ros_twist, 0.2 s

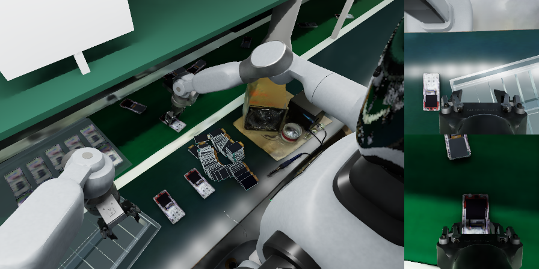R 718 -135 10, 34 6 -94, 16 -99 0, 57. L 350 290 166, -9 0 -100, 1 100 0, 67. Camera 41 274 901, 46 -41 -79, -66 -75 0

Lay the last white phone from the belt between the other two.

right_twist: {linear: {x: -0.008, y: -0.002, z: 0.076}, angular: {x: 0.02, y: 0.03, z: 0.00}}
right_gripper: {position: 0.049}
left_twist: {linear: {x: 0.000, y: 0.000, z: 0.000}, angular: {x: 0.00, y: 0.00, z: 0.00}}
left_gripper: {position: 0.067}
